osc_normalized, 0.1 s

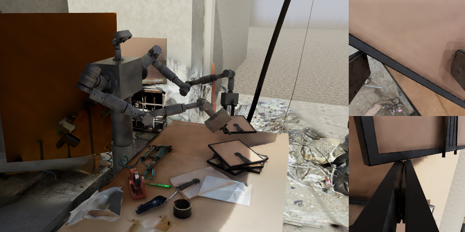R 640 145 102, 53 39 -75, 71 26 65, 0. L 580 445 111, 3 -25 -97, -48 -85 20, 78. Camera 939 -1676 875, -32 88 -34, 94 34 0

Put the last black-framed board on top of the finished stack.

[-0.006, -0.001, 0.037, 0.000, 0.000, 0.000, 0.99, 0.001, -0.001, 0.039, 0.000, 0.000, 0.000, -0.98]
